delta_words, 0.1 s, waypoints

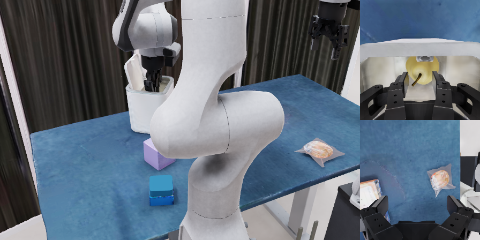R 437 412 1062, 2 100 -4, 34 -4 -94, 85. L -87 587 1120, 0 100 0, -23 0 -97, 35. Camera 711, 0 52 85, 100 0 0

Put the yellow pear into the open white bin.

L up 50 near 2 tipaway 0 close 1
